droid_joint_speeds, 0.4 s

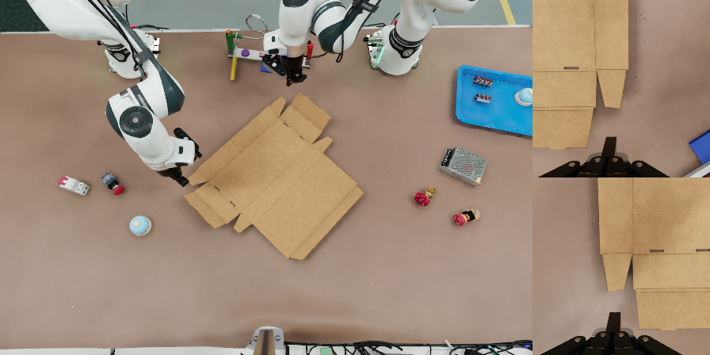R joints 8 20 18 -117 -10 137 -102, 532 -262 114, 0 1 -100, 70 71 1, 1. L joints -30 3 -40 -144 3 146 -27, 166 95 110, -2 0 -100, -70 -71 1, 0. Camera 875 20 1044, -35 -1 -94, 0 100 -1

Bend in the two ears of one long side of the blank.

[0.00, 0.00, 0.00, 0.00, 0.00, 0.00, 0.00, 1.00, 0.01, -0.01, -0.01, 0.00, 0.00, 0.00, 0.00, 1.00]
